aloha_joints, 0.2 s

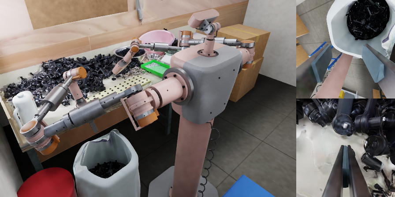R joints -10 107 18 -36 51 60 28, 690 89 37, 55 28 -78, 44 -90 -1, 0. L joints -136 -27 143 -121 -94 105 -134, 288 461 19, -37 -11 -92, 91 -22 -34, 47. Camera -487 752 740, 63 -53 -56, -64 -77 0
[-2.374, -0.470, 2.496, -2.119, -1.646, 1.824, -2.333, 0.60, -0.174, 1.866, 0.312, -0.624, 0.886, 1.039, 0.497, 0.00]

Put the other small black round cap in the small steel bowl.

[-2.370, -0.469, 2.499, -2.120, -1.645, 1.824, -2.332, 0.59, -0.182, 1.867, 0.308, -0.618, 0.882, 1.030, 0.497, 0.00]
